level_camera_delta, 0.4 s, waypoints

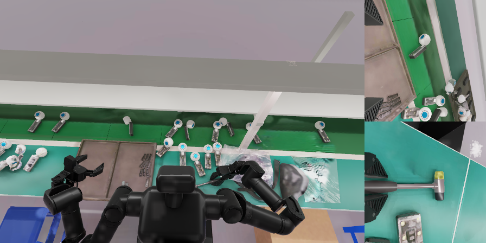R 230 1323 411, -48 87 -13, -26 0 97, 28. L -459 1086 461, 33 57 75, 91 2 -41, 108. Camera 1342, 2 83 55, 100 -2 0

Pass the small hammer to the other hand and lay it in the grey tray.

R493496498500500500477 L568517511495518504482
